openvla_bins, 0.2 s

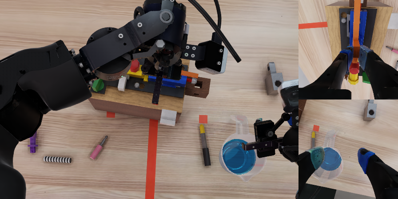R 229 39 649, -5 -26 97, 99 -17 0, 49. L 30 -60 648, 7 17 98, -18 97 -15, 8. Camera 819, 0 -24 -97

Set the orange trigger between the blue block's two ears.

128 128 128 128 128 128 135 128 128 130 128 128 128 0
